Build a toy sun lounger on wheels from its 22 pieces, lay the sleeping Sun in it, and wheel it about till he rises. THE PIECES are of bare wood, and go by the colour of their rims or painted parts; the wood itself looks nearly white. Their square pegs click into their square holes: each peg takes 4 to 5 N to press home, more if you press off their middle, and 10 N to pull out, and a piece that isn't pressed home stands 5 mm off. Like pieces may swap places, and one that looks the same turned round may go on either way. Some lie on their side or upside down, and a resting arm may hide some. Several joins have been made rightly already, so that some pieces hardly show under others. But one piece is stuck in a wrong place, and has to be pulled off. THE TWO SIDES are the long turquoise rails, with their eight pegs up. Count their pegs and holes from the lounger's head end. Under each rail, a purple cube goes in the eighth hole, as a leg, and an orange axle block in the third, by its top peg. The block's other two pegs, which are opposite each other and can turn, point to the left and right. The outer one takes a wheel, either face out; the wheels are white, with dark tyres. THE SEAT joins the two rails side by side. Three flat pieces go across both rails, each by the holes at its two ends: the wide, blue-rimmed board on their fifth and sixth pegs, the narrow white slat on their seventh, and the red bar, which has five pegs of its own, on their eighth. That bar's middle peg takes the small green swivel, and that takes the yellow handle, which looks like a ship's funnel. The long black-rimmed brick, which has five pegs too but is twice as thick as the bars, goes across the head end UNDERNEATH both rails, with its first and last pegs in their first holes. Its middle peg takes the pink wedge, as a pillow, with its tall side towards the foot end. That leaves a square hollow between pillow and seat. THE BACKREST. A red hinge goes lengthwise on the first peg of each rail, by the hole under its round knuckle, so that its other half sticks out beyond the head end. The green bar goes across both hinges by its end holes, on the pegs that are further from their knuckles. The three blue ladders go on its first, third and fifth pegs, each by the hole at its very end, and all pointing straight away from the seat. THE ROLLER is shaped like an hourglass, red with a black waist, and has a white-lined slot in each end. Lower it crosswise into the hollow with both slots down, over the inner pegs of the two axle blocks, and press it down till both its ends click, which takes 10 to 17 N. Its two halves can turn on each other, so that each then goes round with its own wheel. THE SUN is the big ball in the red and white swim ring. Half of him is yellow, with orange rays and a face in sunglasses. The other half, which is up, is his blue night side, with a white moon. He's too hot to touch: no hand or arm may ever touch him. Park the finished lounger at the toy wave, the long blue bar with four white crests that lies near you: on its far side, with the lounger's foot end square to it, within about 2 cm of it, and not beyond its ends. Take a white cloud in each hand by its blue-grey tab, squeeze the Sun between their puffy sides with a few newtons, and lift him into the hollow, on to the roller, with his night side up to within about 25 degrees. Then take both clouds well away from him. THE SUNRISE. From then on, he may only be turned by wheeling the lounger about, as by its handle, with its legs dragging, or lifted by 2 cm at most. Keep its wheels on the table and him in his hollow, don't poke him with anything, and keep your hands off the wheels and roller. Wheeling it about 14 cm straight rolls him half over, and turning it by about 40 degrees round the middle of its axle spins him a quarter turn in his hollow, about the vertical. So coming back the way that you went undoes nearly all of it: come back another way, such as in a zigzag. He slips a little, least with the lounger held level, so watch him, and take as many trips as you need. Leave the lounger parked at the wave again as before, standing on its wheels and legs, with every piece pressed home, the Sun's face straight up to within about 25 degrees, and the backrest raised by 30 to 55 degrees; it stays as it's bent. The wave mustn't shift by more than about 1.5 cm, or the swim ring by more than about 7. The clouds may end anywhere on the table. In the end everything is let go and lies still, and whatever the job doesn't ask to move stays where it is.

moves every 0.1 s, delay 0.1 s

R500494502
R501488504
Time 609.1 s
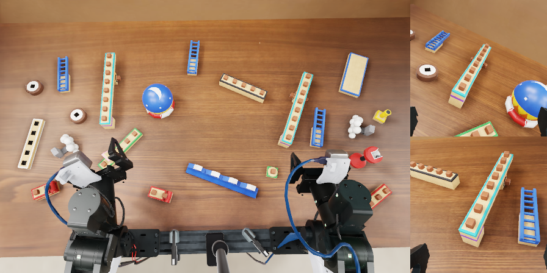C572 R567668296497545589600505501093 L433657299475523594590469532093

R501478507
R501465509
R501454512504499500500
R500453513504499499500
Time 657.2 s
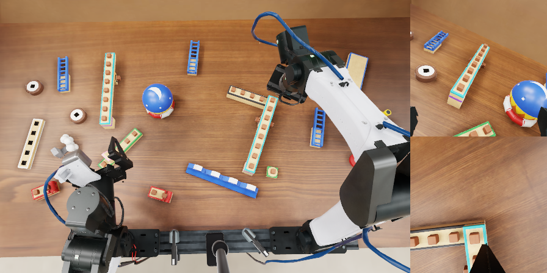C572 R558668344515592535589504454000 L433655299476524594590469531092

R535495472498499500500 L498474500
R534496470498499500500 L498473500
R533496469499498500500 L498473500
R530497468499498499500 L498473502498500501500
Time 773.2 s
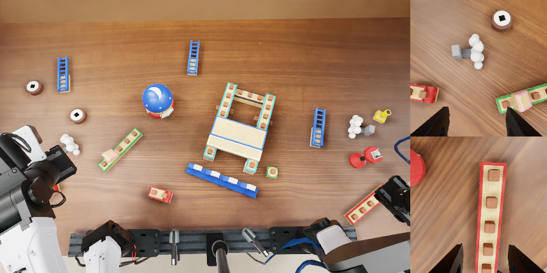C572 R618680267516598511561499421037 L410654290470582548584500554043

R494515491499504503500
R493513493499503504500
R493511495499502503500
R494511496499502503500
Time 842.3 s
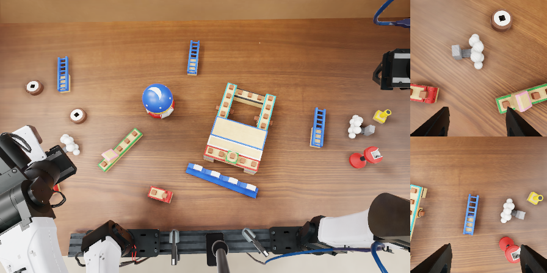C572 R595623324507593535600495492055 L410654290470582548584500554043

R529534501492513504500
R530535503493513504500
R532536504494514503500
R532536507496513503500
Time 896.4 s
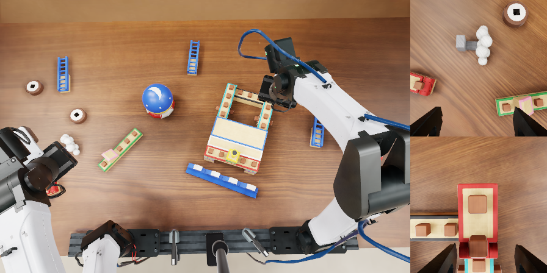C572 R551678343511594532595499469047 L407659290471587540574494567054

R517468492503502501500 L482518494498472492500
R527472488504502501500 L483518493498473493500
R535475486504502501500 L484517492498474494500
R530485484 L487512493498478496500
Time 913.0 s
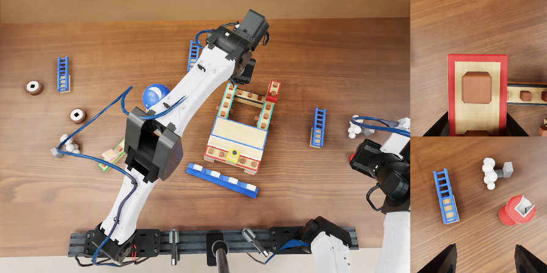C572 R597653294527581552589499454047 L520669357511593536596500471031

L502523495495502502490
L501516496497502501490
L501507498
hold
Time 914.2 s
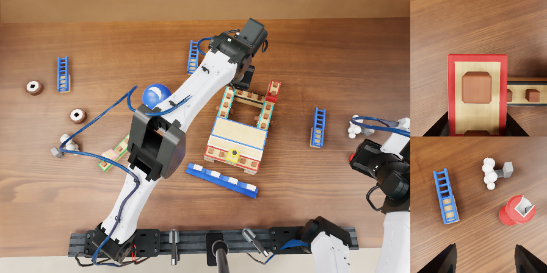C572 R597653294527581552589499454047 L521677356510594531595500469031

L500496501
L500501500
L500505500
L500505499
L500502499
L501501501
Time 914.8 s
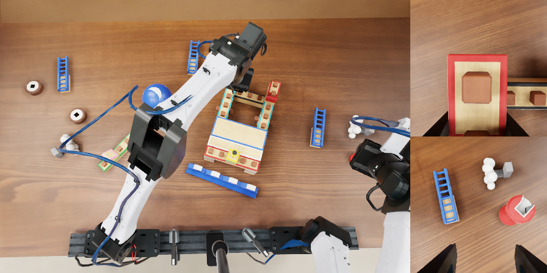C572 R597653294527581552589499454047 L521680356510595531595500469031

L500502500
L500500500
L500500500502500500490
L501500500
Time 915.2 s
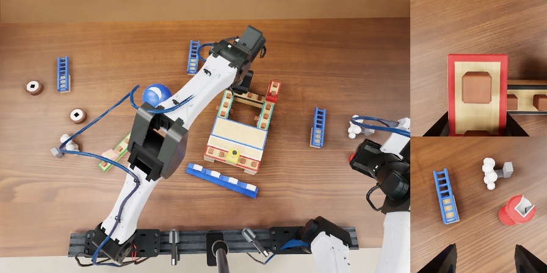C572 R597653294527581552589499454047 L521683356509595531595501469031

L500497499
L501492499
L501491499
L501490499
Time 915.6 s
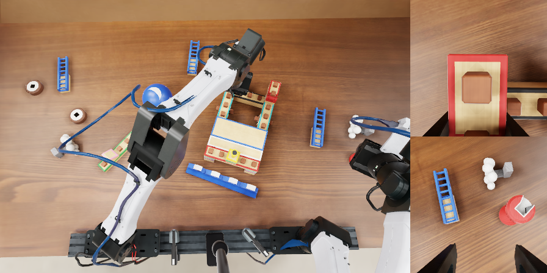C572 R597653294527581552589499454047 L521685356509595531595501469031

L501491499
L501491499
L501491499
L501492500
L501493500
L501496500
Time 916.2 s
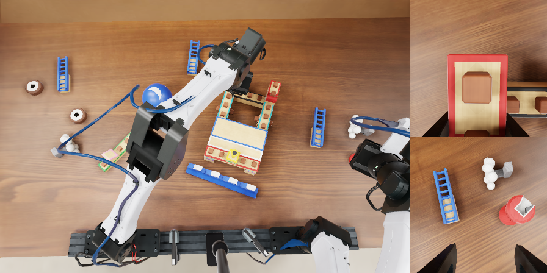C572 R597653294527581552589499454047 L521683355510594532595501469031

L499498501
L497499502
L497499502
L497499503
L498499502
L499499502
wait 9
L497499503501499499490
L495499504
L494499503
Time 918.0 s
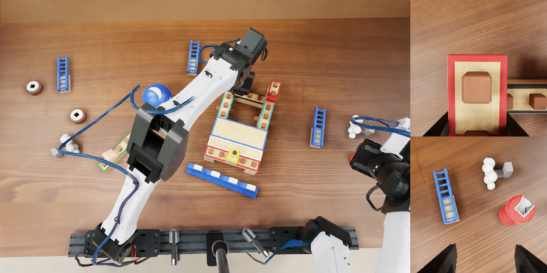C572 R597653294527581552589499454047 L521682355510594532595501468031

L496500502
L498501500
L499502498
L499502498
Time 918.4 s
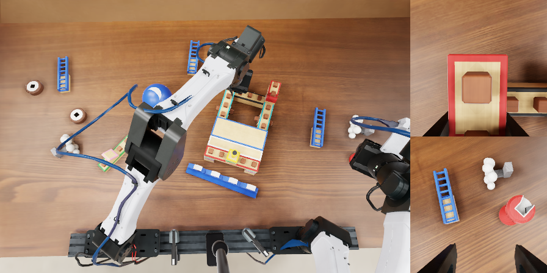C572 R597653294527581552589499454047 L520682356510594533595500469031

L499503498
L499504498
L499505498
L499504498
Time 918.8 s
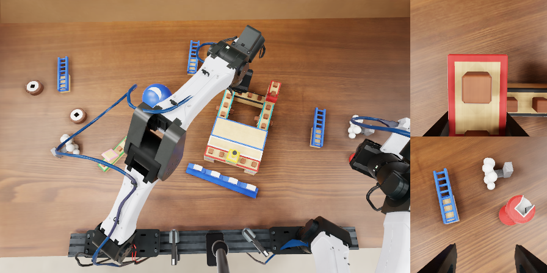C572 R597653294527581552589499454047 L520681356511594534595500469031

L499504498
L500502499
hold
hold
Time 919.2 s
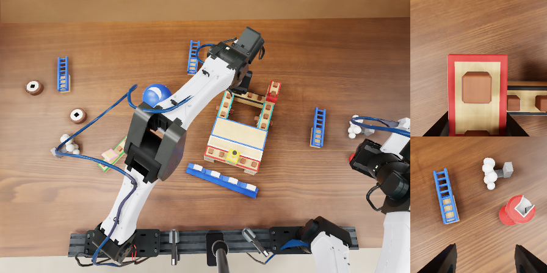C572 R597653294527581552589499454047 L520682356510594533595500469031

hold
L502500500
L503501499
L503501499
L503501499
L503501499
L503501499
L503501499
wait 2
L502502500499499501490
L502502499
L503502500
L502506499
L502507499
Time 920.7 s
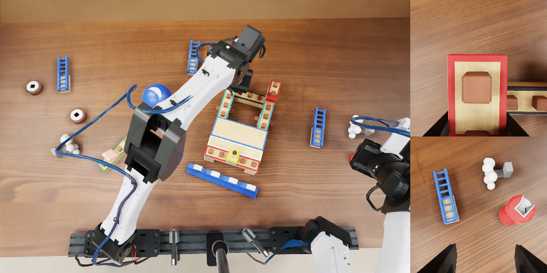C572 R597653294527581552589499454047 L520681356511594533595500470031

L501508499
L500508499
L500509499
L499509499
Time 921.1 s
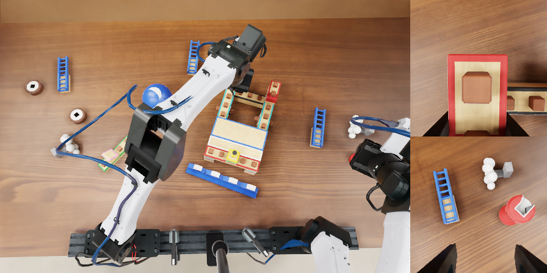C572 R597653294527581552589499454047 L521680356511594534595500470031

L499507499
L499503500
hold
hold
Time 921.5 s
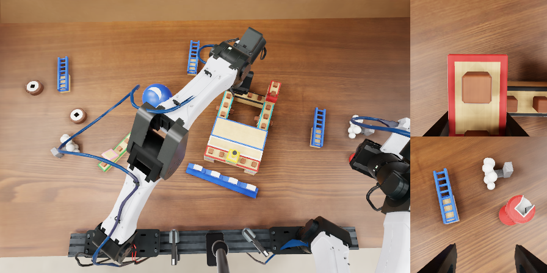C572 R597653294527581552589499454047 L521683355510594532595501470031

hold
L498499501
L497499502
L498501501
L498502501
L497503501
L497505500
L496505499
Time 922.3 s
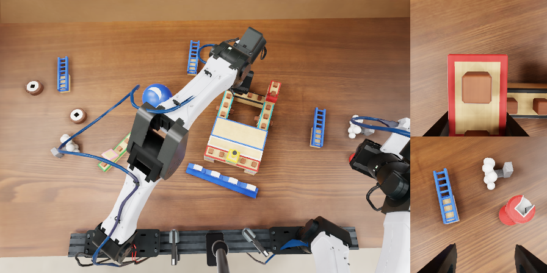C572 R597653294527581552589499454047 L521683356510594533595501470031

L495506498
L495506497
L495506497
L495506497
L495506497
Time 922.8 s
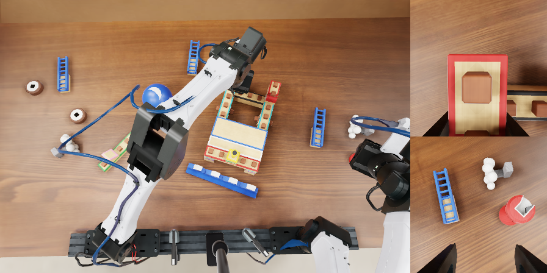C572 R597653294527581552589499454047 L521683356510594533595500470031

L495503498
L496503497
L497503497
L497503497
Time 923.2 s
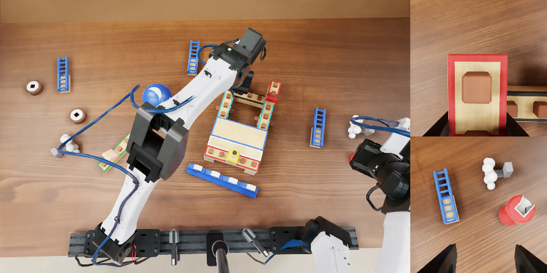C572 R597653294527581552589499454047 L521683356510594534595500470031

L498503497
L498503497
L499503497
L499503498
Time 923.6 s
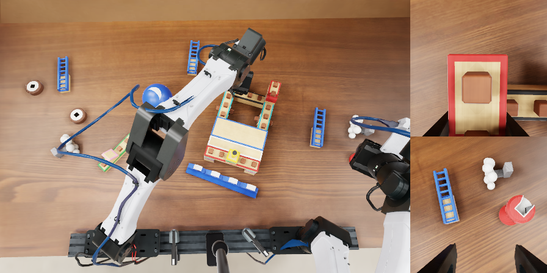C572 R597653294527581552589499454048 L521683356510594534595501470031

L499502498
L500502499
L500502499
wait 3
L500502499
hold
hold
L500502499
hold
L499501499
hold
L499501499
L502496502
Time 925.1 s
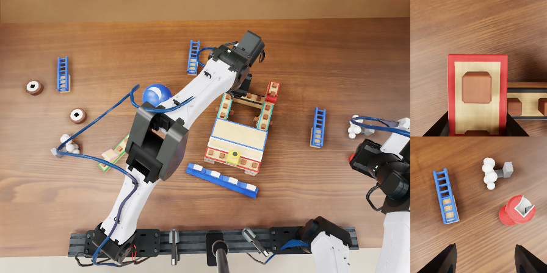C572 R597653294527581552589499454048 L520685355509594532595502470031

L501495502
L501496501
L501496501
L500495501
L500495501
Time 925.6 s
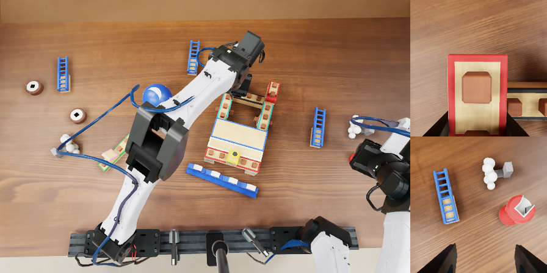C572 R597653294527581552589499454048 L520685355509594532595502470031

L500495501
L500494501
L500494501
L500494501
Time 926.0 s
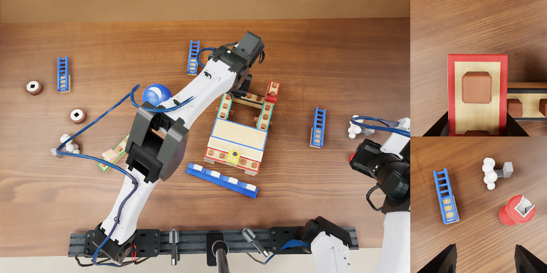C572 R597653294527581552589499454048 L520685355509594532595502470031

L501494501
L501495501
L501496501
L501496501
L501496501
L501497501
L501497501
L501497501
L501497501
L501497501
L501497501
L501497501
L501497501
L500499501
L500501501500499499490
L500503501
L500505500
L500508500
L499511499
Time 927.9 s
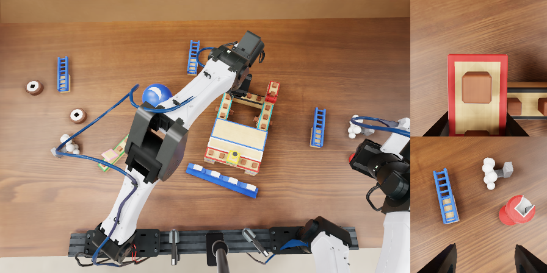C572 R597653294527581552589499454048 L520685355509594532595501470031

L499511499
L499510499
L499510499
L499510499
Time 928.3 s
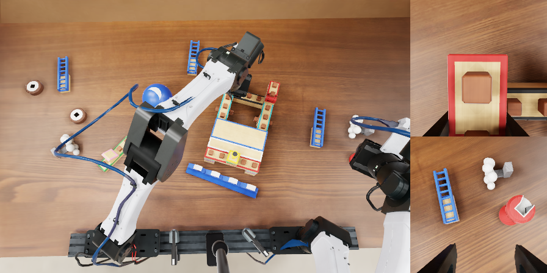C572 R597653294527581552589499454048 L520685355510594533595501470031

L499510499
L499510499
L499510499
L499508499
L499507499
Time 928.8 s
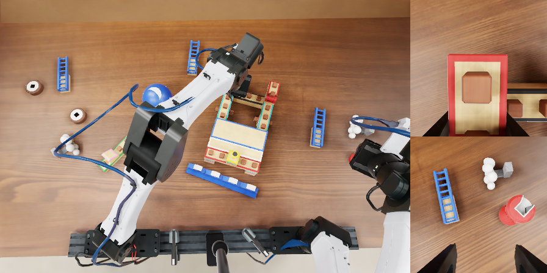C572 R597653294527581552589499454048 L520686355510594533595501470031

L499506499
L499506499
L499506499
L500505500
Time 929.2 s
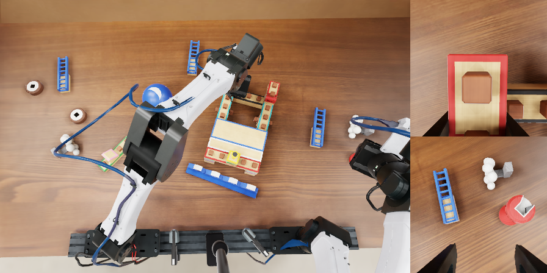C572 R597653294527581552589499454048 L520686355510594533596500471031

L500505500
L500505500
L500505500
L500505500
L500505500
L500504500
L500504500
L500504500
L500504500
L500500501
L500497501500500500490
L500497501
L500497501
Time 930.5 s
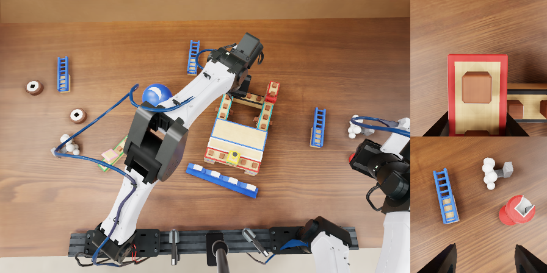C572 R597653294527581552589499454048 L520686355510594532596500471031

L500497501
L500497501
L500497501
L500497501
L500497501
L500497501
L500497501
L500497501
L500497501
L500497501
L501497501
L500497501501500500517
L500497501501500500517
L500497501501500500515
L501496501
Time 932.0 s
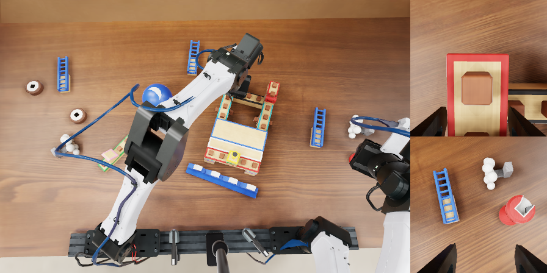C572 R597653294527581552589499454048 L520687354509594532596501471047

L501495501
L501495501
L501495501
L501495501
L501495501
L501495501
L501495501
L501495501
L501496501
L501496501
L501496501
L501496501
L501496501
L501496501
L501496501
L501490499
L502484498
L501473496
L501464497
L498457499503499498500
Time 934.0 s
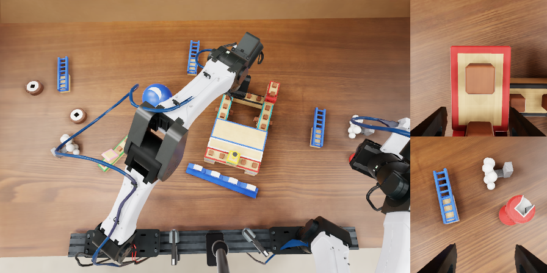C572 R597653294527581552589499454048 L519684353508595530596501471047

L496456499503499498500
L483462501501501500508
L472469504500502500508
L462477506499503501500
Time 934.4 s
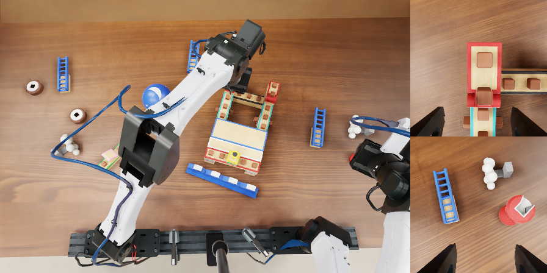C572 R597653294527581552589499454048 L517673352509595531596501470052

L455483506499504501500
L458489501497505502500
L460496496496507503500
L460500492495508503500
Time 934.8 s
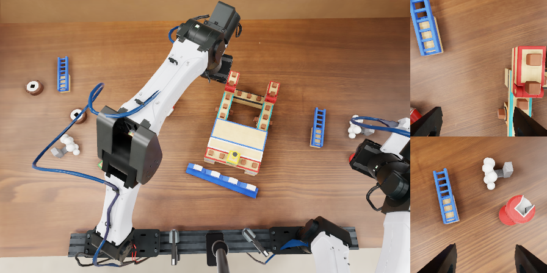C572 R597653294527581552589499454048 L503665356508594533595502470054

L457501490494508503500
L469500493496506502500
L469500491496507501500
L466502487495507501500
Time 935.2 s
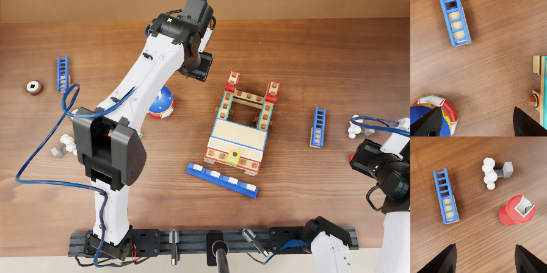C572 R597653294527581552589499454048 L490664356507595530594503467054

L461502485495508501500
L469501489497506500500
L470501487497507500500
L469503484497508500500
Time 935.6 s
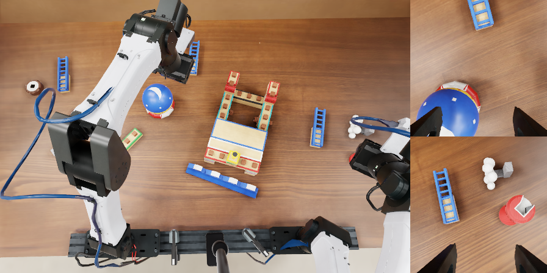C572 R597653294527581552589499454048 L478663354507596527593504463054

L464504481496508500500
L471503486497506500500
L473504484497507499500
L472506480497508499500
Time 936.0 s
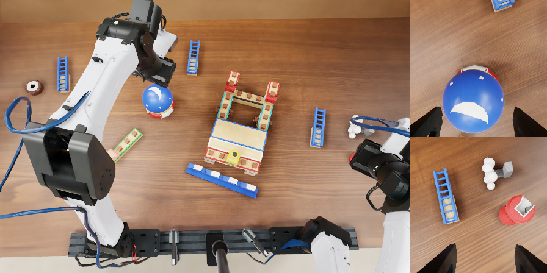C572 R597653294527581552589499454048 L467662350508596526591504459054

L467507476496508498500
L474505482497506499500
L476506480498507498500
L475509475497508498500
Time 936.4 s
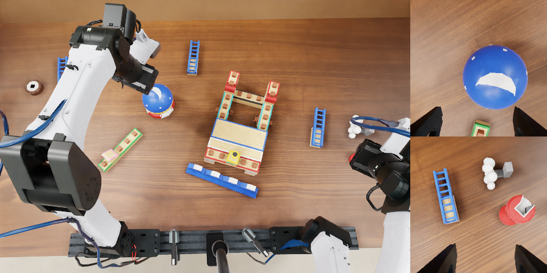C572 R597653294527581552589499454048 L456662345509597524590503456054

L470511469497509498500
L477508478498507498500
L481509476498508498500
L481512472498508497500
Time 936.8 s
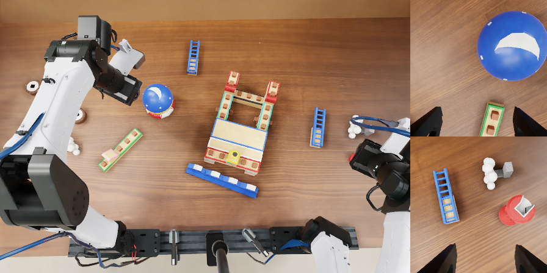C572 R597653294527581552589499454048 L447663338510597523588502452054

L475514465498508497500
L482511474498507497500
L486512473499508497500
L487516468499509496500
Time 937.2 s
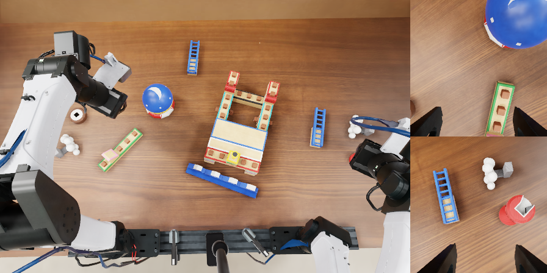C572 R597653294527581552589499454048 L438665330512597523586502449054

L482519460499508496500
L488514471499507496500
L492515471500508496500
L494519467500509496500
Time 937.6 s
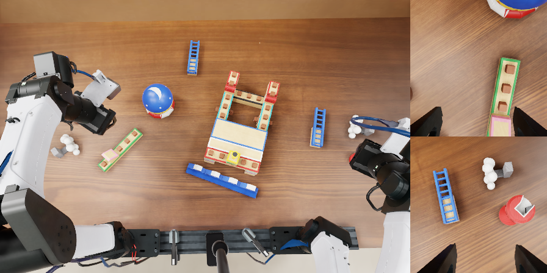C572 R597653294527581552589499454048 L432668321514596523584501445054

L491523459500509495500
L495517470500508496500
L499517473500508496500
L502518475501507496500
